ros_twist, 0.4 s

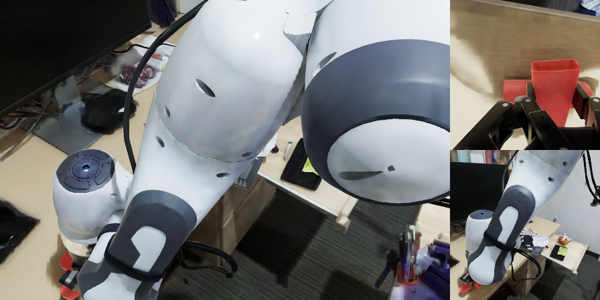R 627 186 44, 23 6 -97, -11 99 3, 43. Camera 238 341 763, 35 -57 -75, -85 -52 0

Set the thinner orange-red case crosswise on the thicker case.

twist: {linear: {x: 0.001, y: 0.000, z: 0.000}, angular: {x: 0.00, y: -0.01, z: -0.01}}
gripper: {position: 0.004}
